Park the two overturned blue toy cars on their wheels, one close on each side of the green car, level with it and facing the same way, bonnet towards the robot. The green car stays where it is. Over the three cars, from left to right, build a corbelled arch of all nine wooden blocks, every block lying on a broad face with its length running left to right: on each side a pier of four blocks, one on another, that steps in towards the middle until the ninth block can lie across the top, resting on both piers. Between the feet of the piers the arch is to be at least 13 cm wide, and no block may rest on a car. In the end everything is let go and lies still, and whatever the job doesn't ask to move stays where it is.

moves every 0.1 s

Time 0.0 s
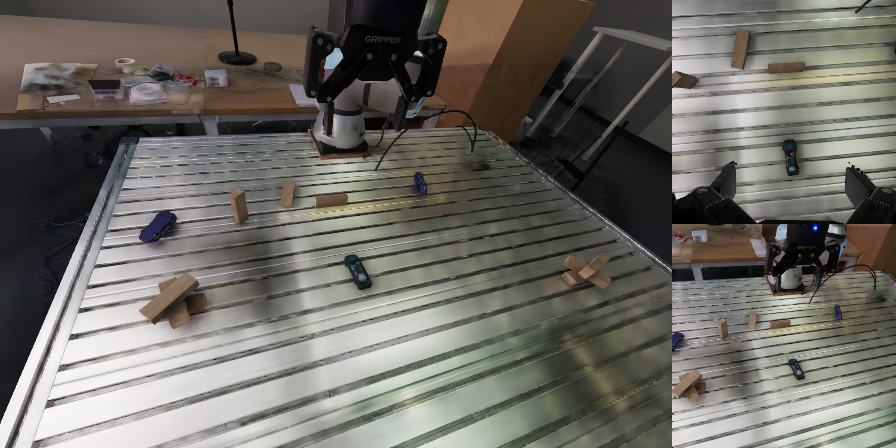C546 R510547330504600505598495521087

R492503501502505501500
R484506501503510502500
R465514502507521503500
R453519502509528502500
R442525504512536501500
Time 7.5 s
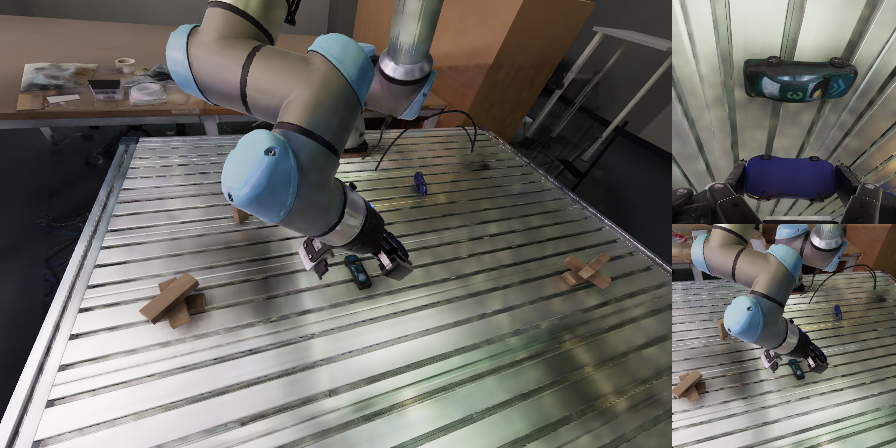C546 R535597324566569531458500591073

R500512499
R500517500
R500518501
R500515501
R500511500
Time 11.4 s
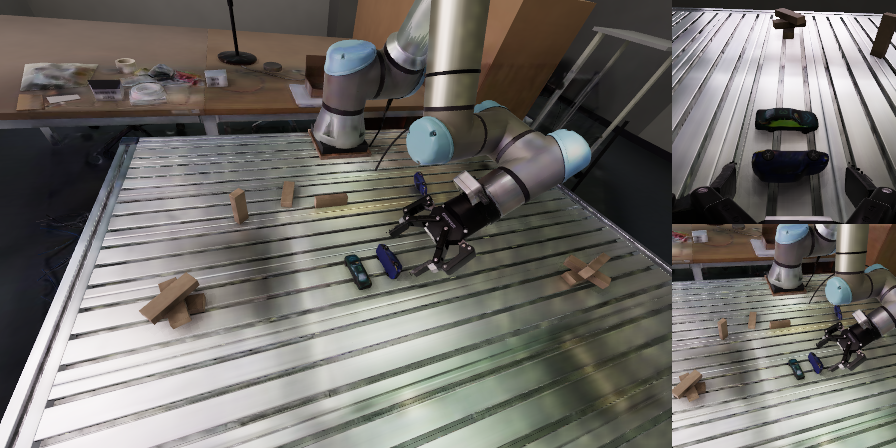C546 R536603324427564475467500595087

R485513496
R489509497
R493506498
R495505499
R497503499
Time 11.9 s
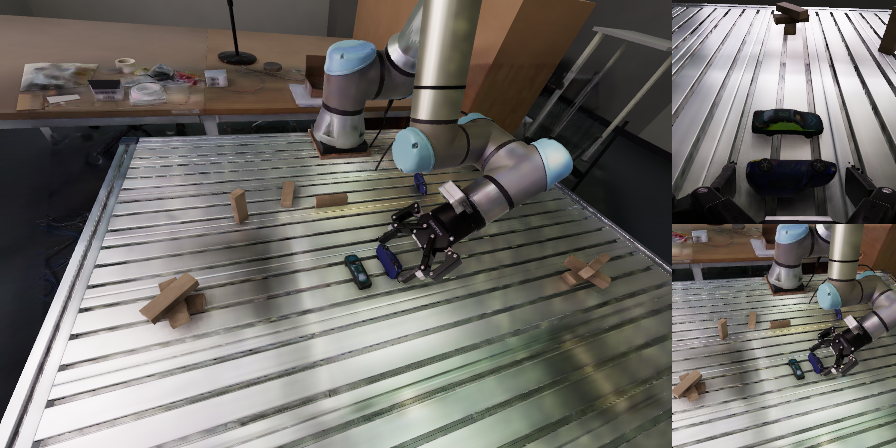C546 R532606323428564474467500594087

R498501500
hold
hold
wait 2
R500500500500500500460
R500499500500500500460
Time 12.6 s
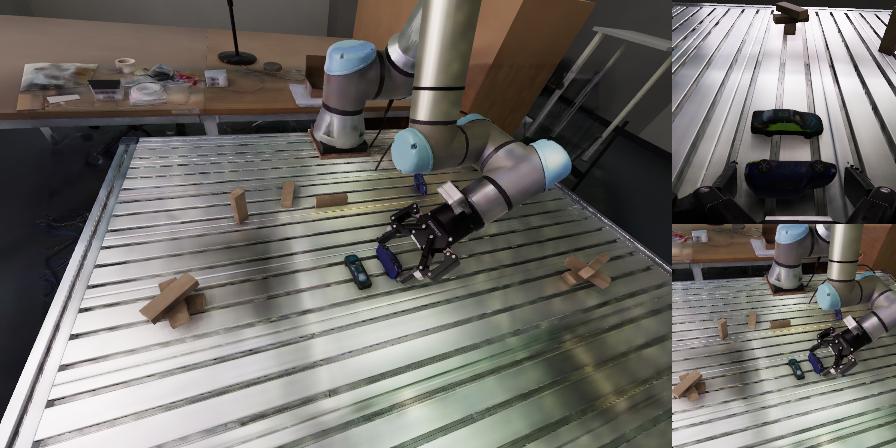C546 R532607323428564475467500594079

R500499500500500500460
R500498500500500500460
R500494500501500496460
R500489500502500492460
R499486500508500478490
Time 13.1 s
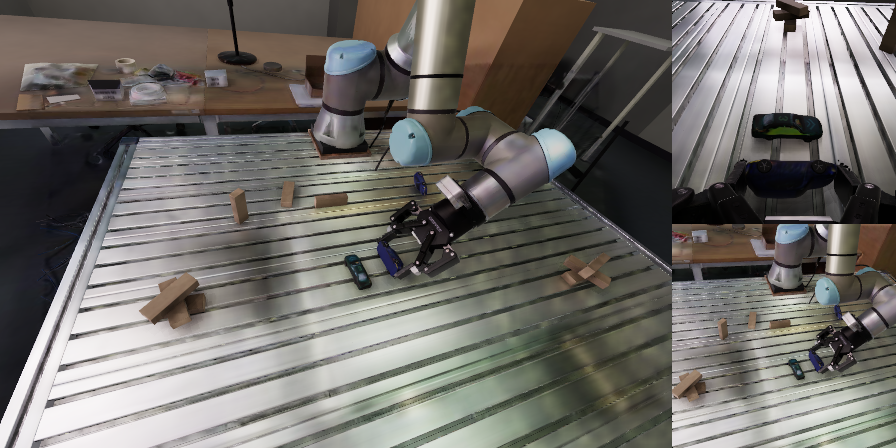C546 R532604323433570476467500594073

R498487499512500467490
R498488498516499456490
R498492499516499453490
R498494499517499451490
R498494498517500451490
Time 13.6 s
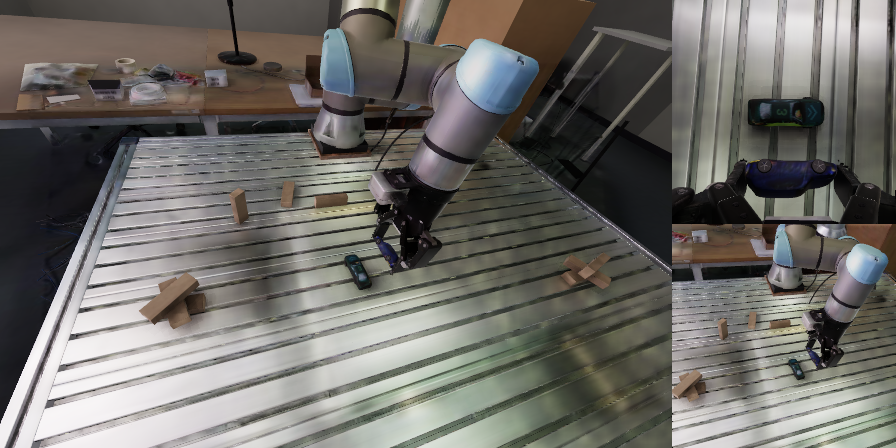C546 R531600323487599496466500594073

R499495497518499451490
R498495498518499451490
R498497498517499454490
R498497498516500457490
R499498498511500469490
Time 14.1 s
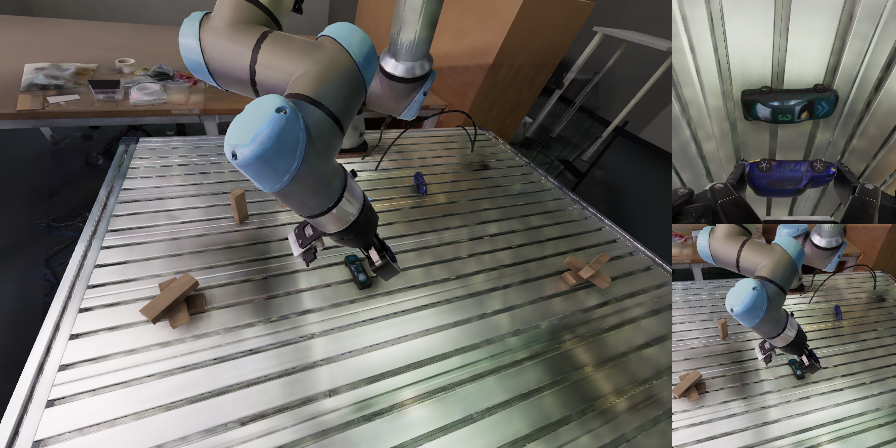C546 R530598322558578522464500593073

R498498498508500478490
R499499499503500491490
R499500499502500496490
hold
hold
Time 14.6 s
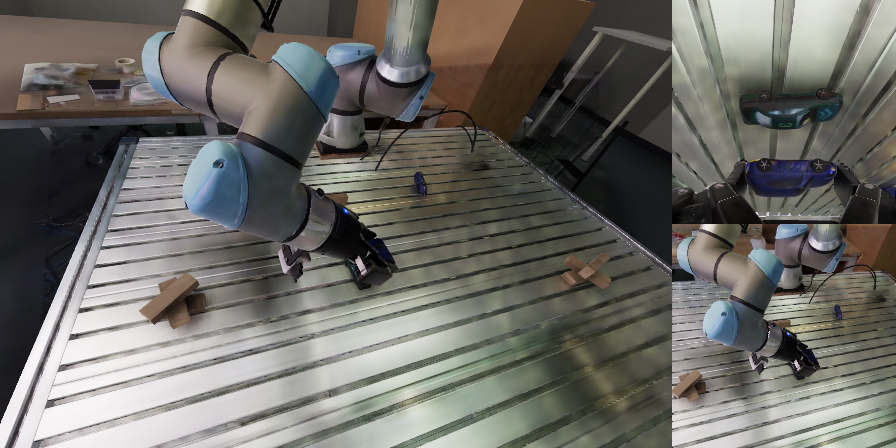C546 R530598322572564527464500593073

hold
hold
R501506500
R501513500
R501518500
R501519501
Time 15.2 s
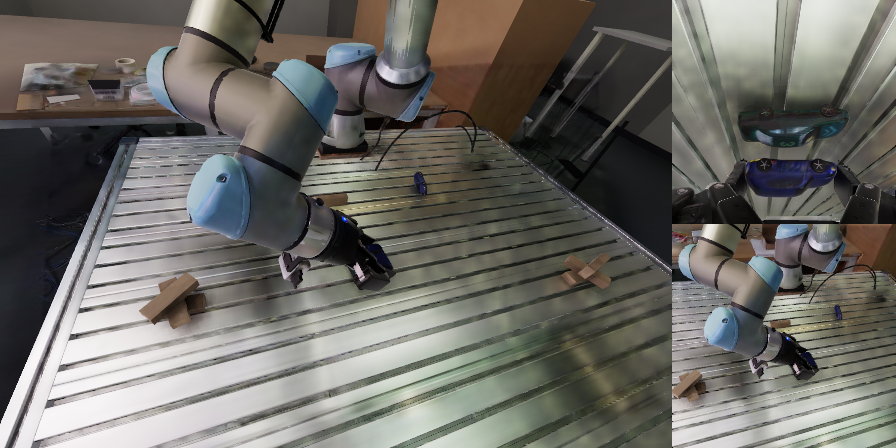C546 R530602322572564527464500593073

R501515501
R501512501
R501507500
R501506501
R501503501500500500515
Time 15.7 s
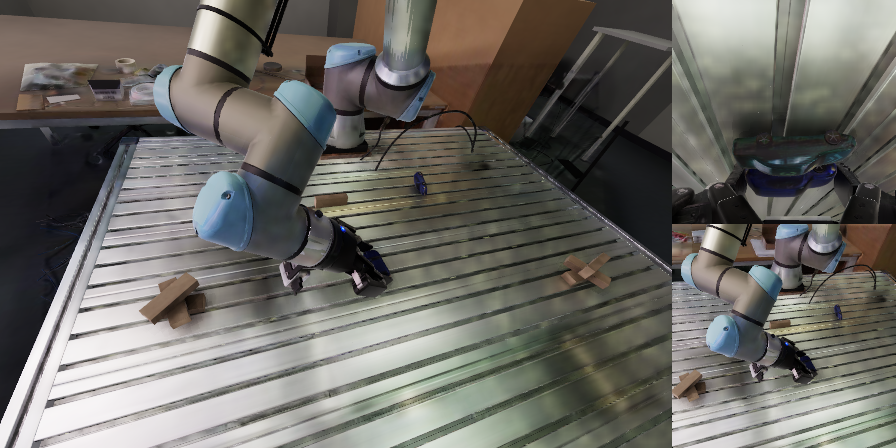C546 R530607322571564527464500593073

R501502501500500500515
R500500500500500500515
R500500500500500500510
hold
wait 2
R501492501
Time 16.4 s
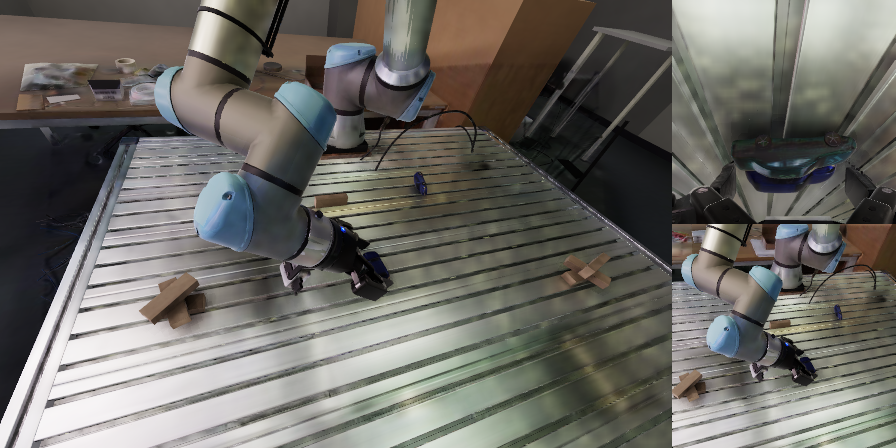C546 R530607322571564527464500593087

R502483503500501501500
R509469516498503506500
R516463528496504510500
R524468545494506517500
R528478553493508520500
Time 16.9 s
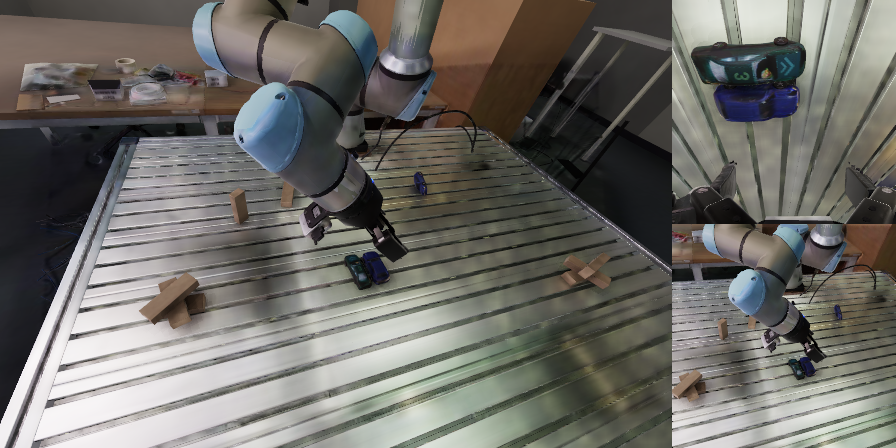C546 R535595331565573522469500595087

R532487560493509522500
R532490560494509522500
R532492560495509523500
R532492561495509523500
R532495561496509523500
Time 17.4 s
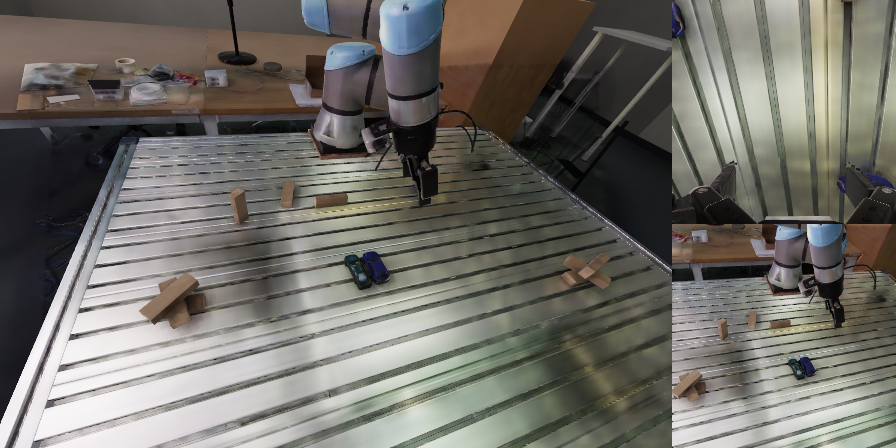C546 R551590362533594505484500599087

R532498561497509523500
R530504558498509522500
R528507555498508521500
R520509540499506515500
R514508528499504510500
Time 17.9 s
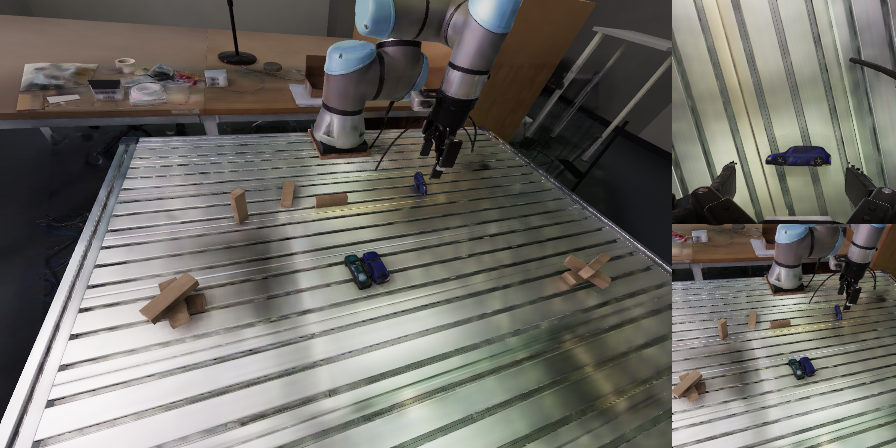C546 R564592385502600500496500600087

R506504511499502504500
R503501505
hold
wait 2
R500510500
R500519500
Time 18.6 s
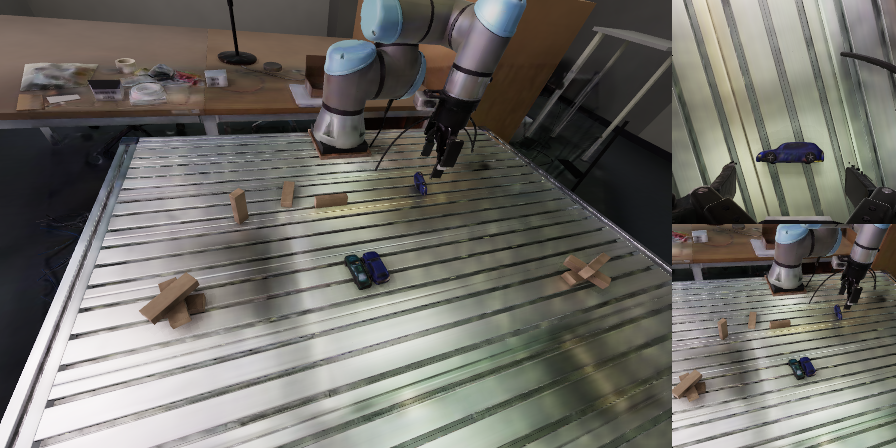C546 R565595387500600499498501600087

R500529501
R501531501
R501527501
R500519500
R499511500
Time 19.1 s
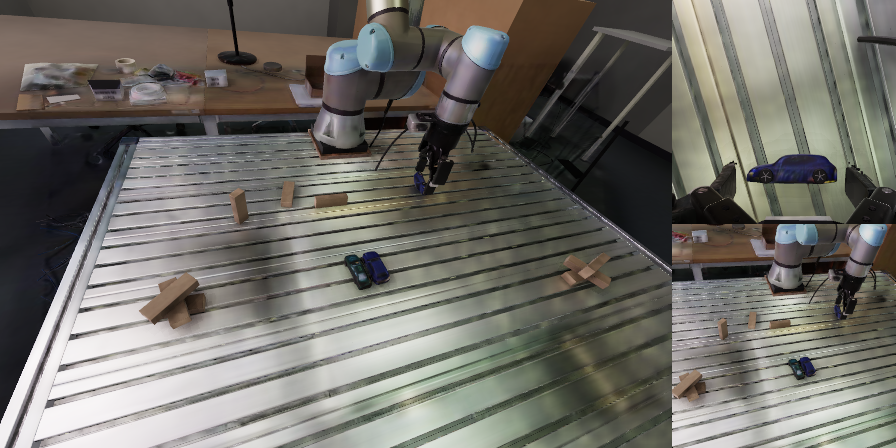C546 R565606387500600499498501600087

R499507500
R500504500
hold
hold
hold
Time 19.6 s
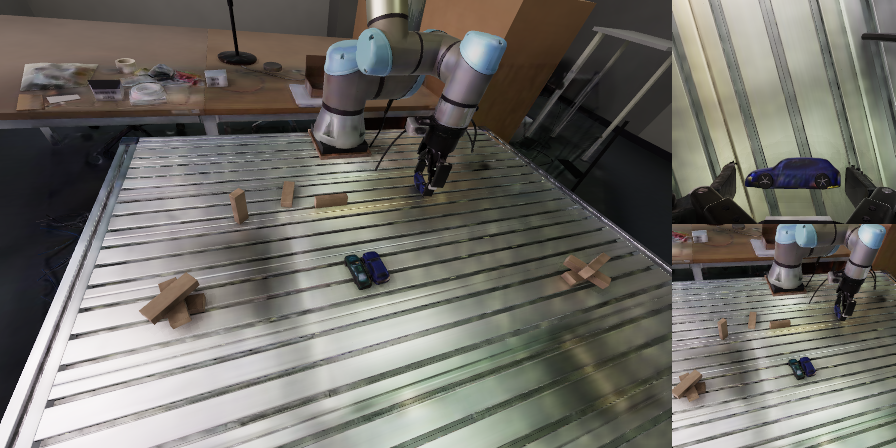C546 R565607387500600499498501600087

hold
R500499501501500500460
R500499501501499500460
R500498500500499500460
R500498499500500500460
